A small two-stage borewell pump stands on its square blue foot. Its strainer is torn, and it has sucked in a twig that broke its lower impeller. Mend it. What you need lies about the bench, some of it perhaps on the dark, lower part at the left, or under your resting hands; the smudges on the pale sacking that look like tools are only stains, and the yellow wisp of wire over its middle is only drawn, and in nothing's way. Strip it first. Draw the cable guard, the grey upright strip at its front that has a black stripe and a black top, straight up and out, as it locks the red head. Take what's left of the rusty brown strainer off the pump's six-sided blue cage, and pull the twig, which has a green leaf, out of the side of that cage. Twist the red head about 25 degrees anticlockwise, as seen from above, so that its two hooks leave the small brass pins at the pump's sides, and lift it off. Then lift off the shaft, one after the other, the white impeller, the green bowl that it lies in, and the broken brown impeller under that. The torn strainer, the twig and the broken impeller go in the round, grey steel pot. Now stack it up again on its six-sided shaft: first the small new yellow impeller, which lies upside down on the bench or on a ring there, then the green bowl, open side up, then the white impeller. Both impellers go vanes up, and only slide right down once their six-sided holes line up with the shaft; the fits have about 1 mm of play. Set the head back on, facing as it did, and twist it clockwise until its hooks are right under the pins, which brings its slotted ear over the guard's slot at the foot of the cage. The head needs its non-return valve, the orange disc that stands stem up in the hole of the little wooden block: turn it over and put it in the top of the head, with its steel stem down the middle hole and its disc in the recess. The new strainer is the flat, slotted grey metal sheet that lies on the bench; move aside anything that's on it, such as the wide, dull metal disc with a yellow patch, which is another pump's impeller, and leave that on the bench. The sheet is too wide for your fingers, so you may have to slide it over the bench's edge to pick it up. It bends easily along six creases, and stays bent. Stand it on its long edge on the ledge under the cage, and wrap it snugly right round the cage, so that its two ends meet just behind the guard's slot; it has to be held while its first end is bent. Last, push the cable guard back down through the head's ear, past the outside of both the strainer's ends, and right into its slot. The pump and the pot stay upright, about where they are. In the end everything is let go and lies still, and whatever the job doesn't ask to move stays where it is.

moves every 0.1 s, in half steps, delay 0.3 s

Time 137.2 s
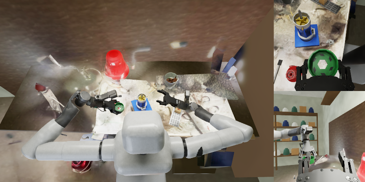C559 R528704362411458515516500599067e630691301 L468728352569571513521498402070e374687278

L558496541500498502490e520490577
L539498522
L537504524502498500490
L548508537
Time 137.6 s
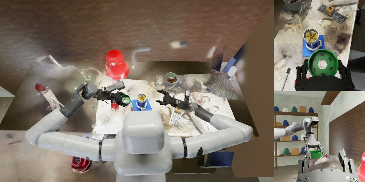C559 R528704362411458515516500599067e630691301 L481717362568571518526500403070e377680295

L560510539500498500490
L537504524
L535510522500498500490
L546516536500494498490
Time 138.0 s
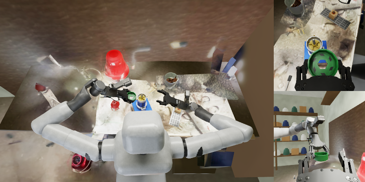C559 R528704362411458515516500599067e630691301 L488718367568571520527501404070e381678305

L558522539
L535514524
L531520518500498500490
L533528524
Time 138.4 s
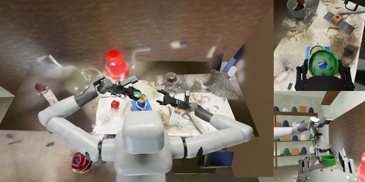C559 R528704362411458515516500599067e630691301 L499720375567571522530500405070e387677316

L535532520500498500490
L519518513
L508518504
L504524504
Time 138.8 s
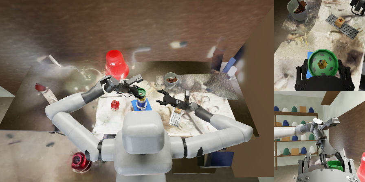C559 R528704362411458515516500599067e630691301 L506725380567571523532501405070e392678323

L502528504
L502516502
L500512502
L500512502
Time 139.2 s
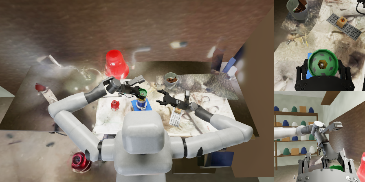C559 R528704362411458515516500599067e630691301 L508729381567571523532500405070e393680325

L500514500
L500514500
L502516500
L500514500
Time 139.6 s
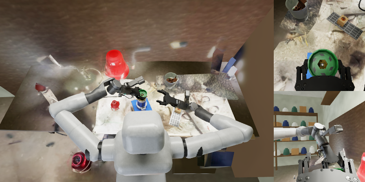C559 R528704362411458515516500599067e630691301 L508732381567571523532500405070e394681325

L500506500
hold
hold
hold
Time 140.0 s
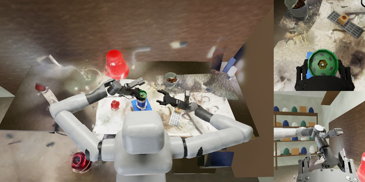C559 R528704362411458515516500599067e630691301 L508735381567571523532500405070e394682325

L500504500
L498512500
L496512500500502500490
L496510498
L496510500502500498490
L498512500
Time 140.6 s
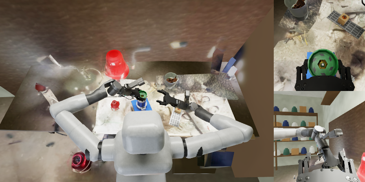C559 R528704362411458515516500599067e630691301 L508736381567571523532501405070e393682325

L498512500
L500510500
L500510500
L500510500
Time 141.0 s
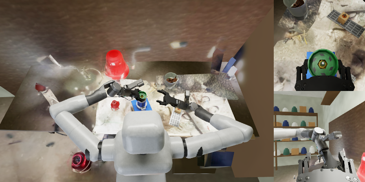C559 R528704362411458515516500599067e630691301 L507738381568570523531501405070e393683325

L500508500
L500506500
hold
hold
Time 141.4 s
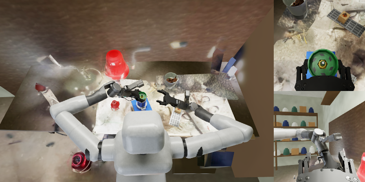C559 R528704362411458515516500599067e630691301 L507740381568570523531501405070e393684325

hold
L498502500500500502514
hold
hold
hold
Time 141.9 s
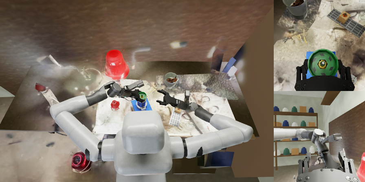C559 R528704362411458515516500599067e630691301 L507740381568570523531501405070e393684325

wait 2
L500480502
L500462500
L488434497
L474416493500502500500
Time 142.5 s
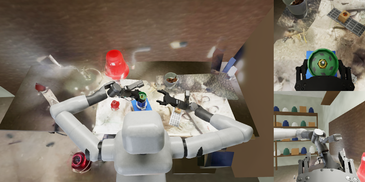C559 R528704362411458515516500599067e630691301 L507740381567571523531501405072e393683325

L478440469500508502500
L491476442500512506500
L497498450500510506500
L499502450500504502460
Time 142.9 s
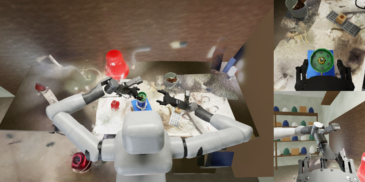C559 R528704362411458515516500599067e630691301 L504728379567571521530501405072e391680322

L497506436500502500460
L498508428500502498471e476520469
L499532440498508504489e487522485
L499554450496516508500
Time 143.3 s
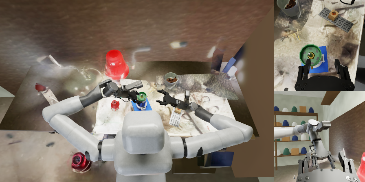C559 R528704362411458515516500599067e630691301 L503727368565573519525502403051e388678318

L500558456497518510500
L500562462497518510500
L500568468497518510500
L500570470495518510500
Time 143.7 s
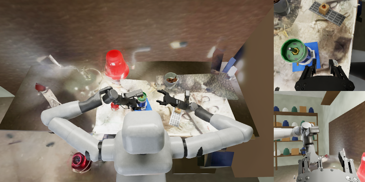C559 R528704362411458515516500599067e630691301 L502734357563576514518503402031e386681316

L500570470497518510500
L498570472497518510500
L498564472494516508500
L499542482496510506500
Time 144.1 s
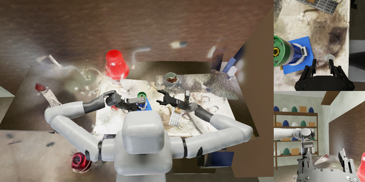C559 R528704362411458515516500599067e630691301 L502746352559580506506503400031e388683319

L499534484498508504500
L501534486498508504500e509518510
L499534484496508504500e509518512
L501526486496506504500
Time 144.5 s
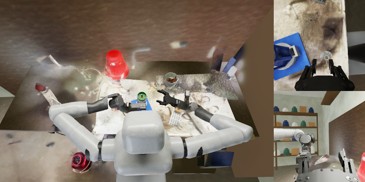C559 R528704362411458515516500599067e630691301 L502758347554584499495502400031e391685323

L499520490498504504500
L500518492498504502500
L500516492498504502500
L500516492
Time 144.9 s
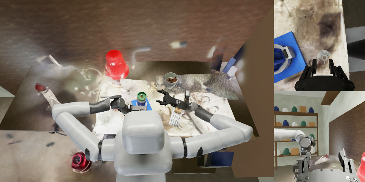C559 R528704362411458515516500599067e630691301 L502764345551586496489501401031e393687325

L500514492498504502500
L500514494
L502508496
L500504496
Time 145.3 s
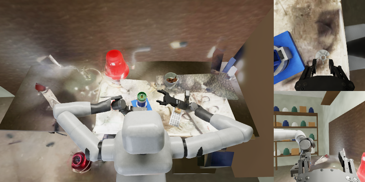C559 R528704362411458515516500599067e630691301 L502767344550587494487501401031e394688326

hold
hold
L506518498500496500500
L508532498500492500500
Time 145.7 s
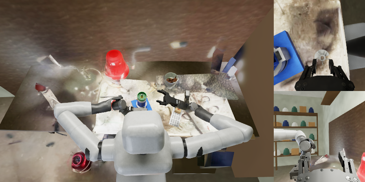C559 R528704362411458515516500599067e630691301 L502769343549587493486500401031e394688327

L508534492498492500500
L508528494498492500500
L506522494498494500500
L504516496
L502514498
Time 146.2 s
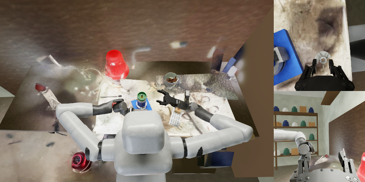C559 R528704362411458515516500599067e630691301 L503774343550587497491502400031e395691327

L502514498
L500516498
L500516498
L500512500
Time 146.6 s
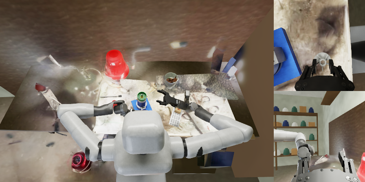C559 R528704362411458515516500599067e630691301 L504777343550587497493501400031e396693328

L502506500498498500470
L502502500498498500470
L500500498500500500482
L500500498500500500483
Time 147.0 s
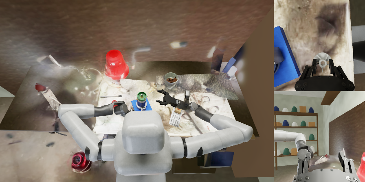C559 R528704362411458515516500599067e630691301 L504779343549587497493501400025e396695328

L500500498500500500483
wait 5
L500456502
L500412506
L506390528502492498490
L506392540502484498490
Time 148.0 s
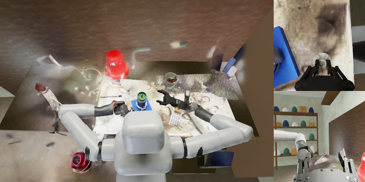C559 R528704362411458515516500599067e630691301 L503778342549587497494500400018e396694328

L506392546504484500490
L507392548506484500490
L507394550506484498490
L507394548504484498490
